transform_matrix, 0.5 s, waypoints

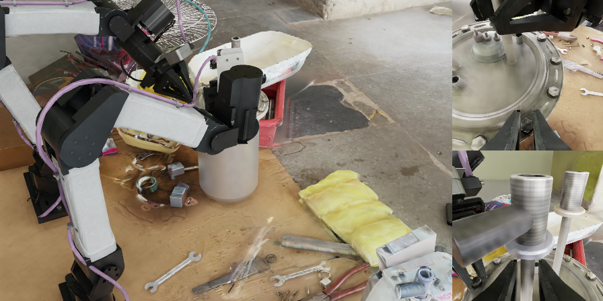R 356 30 299, 25 97 -5, 97 -25 4, 17. L 303 83 252, 43 -72 -54, -86 -51 -1, 10. Camera -86 -905 859, 35 74 -58, 90 -44 0
right matrix: -0.032 0.968 0.250 0.356 0.057 -0.248 0.967 0.030 0.998 0.045 -0.047 0.299; gripper: 0.017
left matrix: 0.271 -0.859 0.434 0.303 -0.467 -0.512 -0.721 0.083 0.841 -0.007 -0.540 0.252; gripper: 0.010

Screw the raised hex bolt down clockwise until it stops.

right matrix: -0.035 0.970 0.242 0.354 0.058 -0.240 0.969 0.034 0.998 0.048 -0.048 0.298; gripper: 0.000
left matrix: 0.090 -0.981 0.170 0.301 -0.495 -0.192 -0.847 0.080 0.864 -0.008 -0.503 0.262; gripper: 0.000
